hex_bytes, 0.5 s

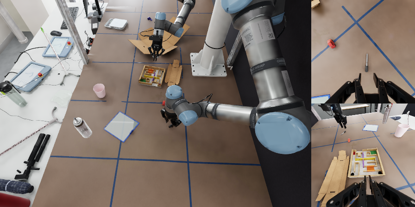R -8 930 1063, -13 82 -56, -97 2 25, 12. L 83 966 524, 1 100 0, 73 0 -68, 43. Camera 1020, 0 82 57, 100 1 0

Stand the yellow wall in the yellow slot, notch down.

8008097FC8027F580ADC380080080080080080081C
